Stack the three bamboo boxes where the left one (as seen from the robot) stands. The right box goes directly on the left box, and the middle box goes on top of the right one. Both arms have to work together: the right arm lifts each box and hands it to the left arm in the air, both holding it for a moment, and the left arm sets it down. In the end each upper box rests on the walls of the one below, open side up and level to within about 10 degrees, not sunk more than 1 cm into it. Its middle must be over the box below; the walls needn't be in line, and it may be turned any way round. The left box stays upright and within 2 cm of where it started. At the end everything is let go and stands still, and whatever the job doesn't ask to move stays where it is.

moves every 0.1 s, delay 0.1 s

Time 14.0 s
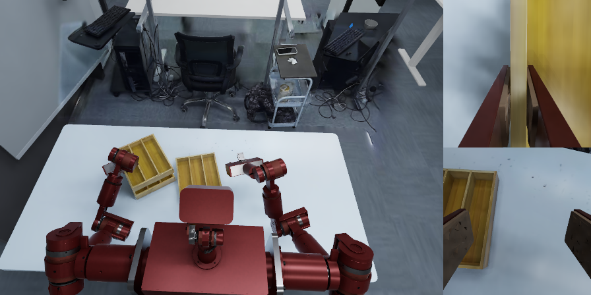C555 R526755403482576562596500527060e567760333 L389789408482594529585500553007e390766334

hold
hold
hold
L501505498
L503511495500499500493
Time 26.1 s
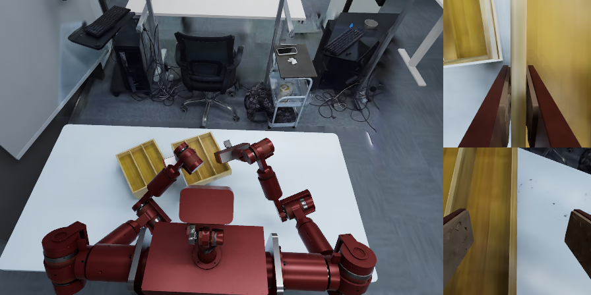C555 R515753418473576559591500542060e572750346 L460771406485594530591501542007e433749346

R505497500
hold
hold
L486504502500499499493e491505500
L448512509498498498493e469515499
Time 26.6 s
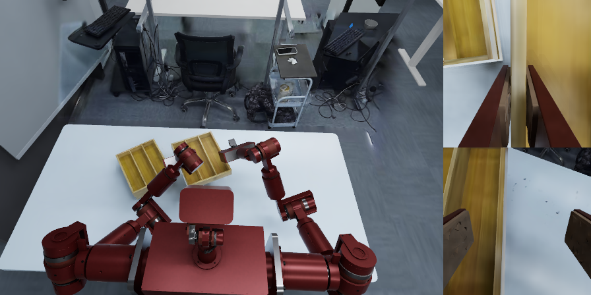C555 R517752418473576559591500541060e572750346 L459771406486594531591500542007e428751346

L401519512497495498493e443524497
L368519507499492499493e426527490
L359513497501492501493e422524483
L375504488502492502493e433517480
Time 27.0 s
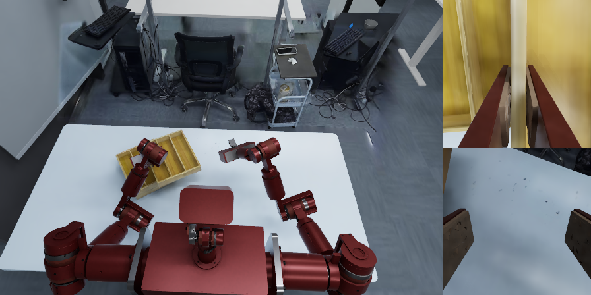C555 R517752418473576559591500541060e572750346 L410778410485595528588500548007e407759344

L418499487502494502493e457509485
L468499493501497501494e483504493
L494500499
hold
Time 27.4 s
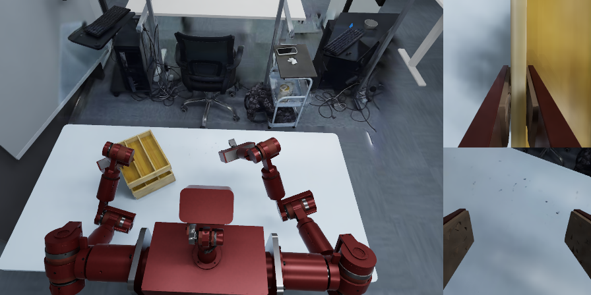C555 R517752418473576559591500541060e572750346 L389778407482594528585500553007e393763339

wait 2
L501506498
L502512496
L502514496
L501514496
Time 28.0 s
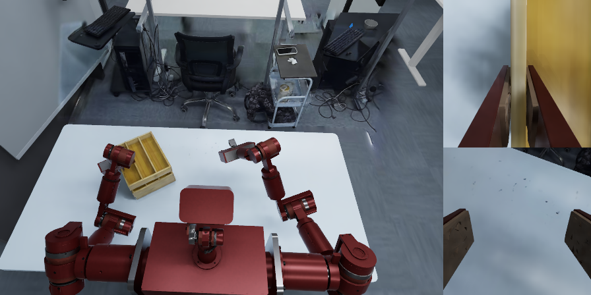C555 R517752418473576559591500541060e572750346 L389781406482594528585500553007e393764338

L501508497
L500506499
L500507500
L500507500
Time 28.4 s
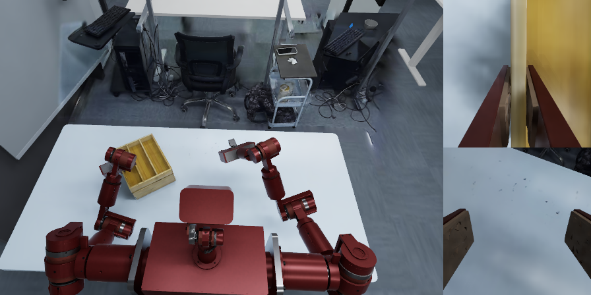C555 R517752418473576559591500541060e572750346 L390785406482594529585500553007e393766335

L500505500
L500503500500500500519
L500501500500500500519
L500500500500500500508
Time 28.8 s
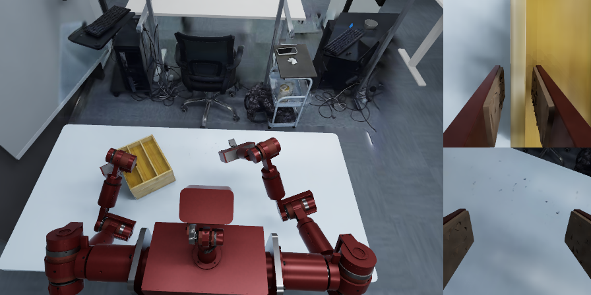C555 R517752418473576559591500541060e572750346 L390786406482594529585500553022e393767334

hold
hold
hold
L502490496500500500514
L504479493500500500514
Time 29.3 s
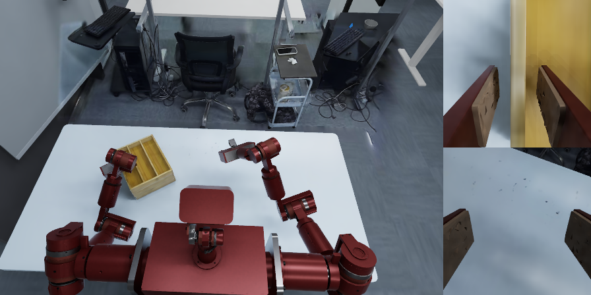C555 R517752418473576559591500541060e572750346 L390785405482594529585500553036e393766335

L506469491500500500523
L507463489500500500520
L507464490500500500505
L507468492
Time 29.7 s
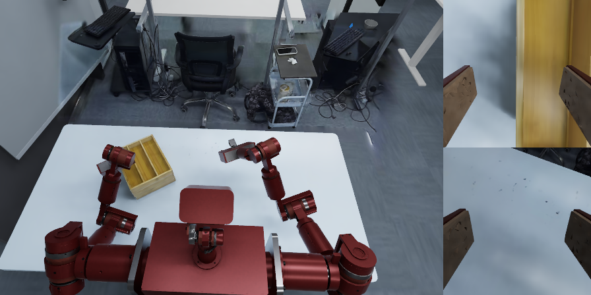C555 R517752418473576559591500541060e572750346 L392771401482594529585500553059e395762340

L504482496
L502495499
hold
hold
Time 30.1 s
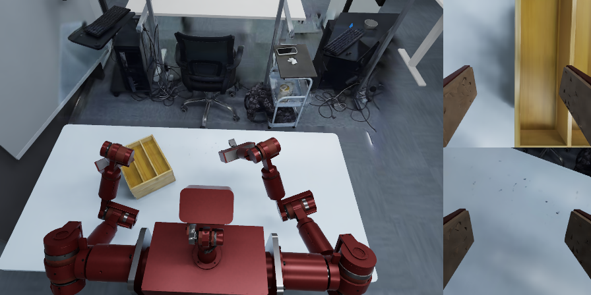C555 R517752418473576559591500541060e572750346 L393766400482594529585500553059e396759344

hold
hold
hold
hold
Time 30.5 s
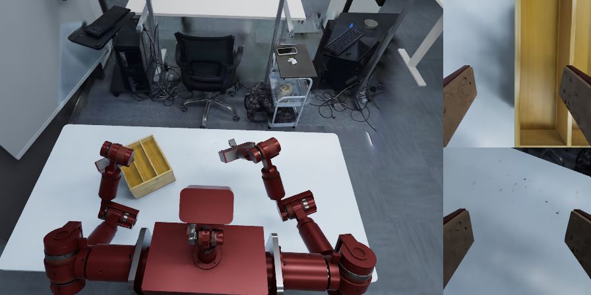C555 R517752418473576559591500541060e572750346 L393766400482594529585500553059e397759344

hold
hold
hold
hold
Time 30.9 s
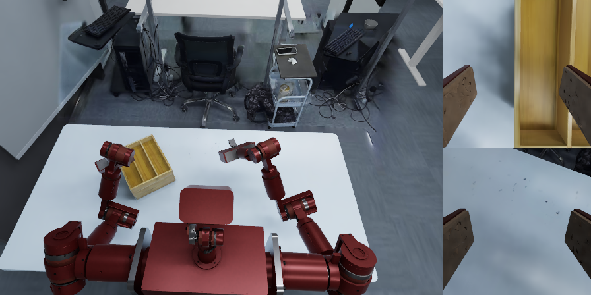C555 R517752418473576559591500541060e572750346 L393766400482594529585500553059e397759344

hold
hold
hold
hold
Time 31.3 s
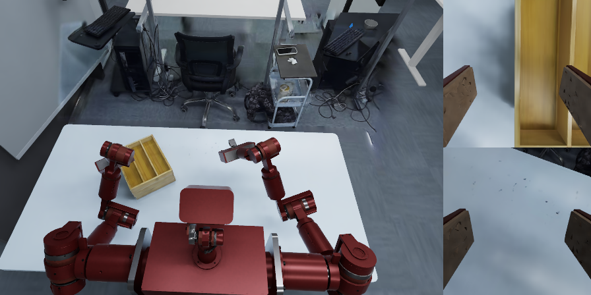C555 R517752418473576559591500541060e572750346 L393766400482594529585500553059e397759344

done
